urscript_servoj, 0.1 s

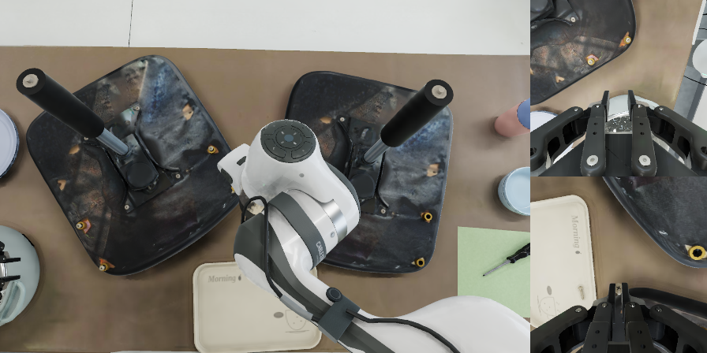R joints 8 26 35 -90 3 106 -49, 464 35 144, -28 15 -95, 96 0 -29, 9. L joints 1 -33 0 -133 -1 100 91, 377 440 273, 0 -1 -100, -100 -7 0, 26. Camera 450 15 874, 15 -1 -99, 1 -100 1
servoj([0.1337, 0.4605, 0.6041, -1.5768, 0.0607, 1.8567, -0.8470]) # right
rq_move(228) # right
servoj([0.0124, -0.5759, 0.0060, -2.3273, -0.0122, 1.7524, 1.5802]) # left
rq_move(178) # left

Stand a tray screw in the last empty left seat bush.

servoj([0.0223, 0.4440, 0.6644, -1.6385, 0.2022, 1.9885, -1.1143]) # right
rq_move(255) # right
rq_move(180) # left
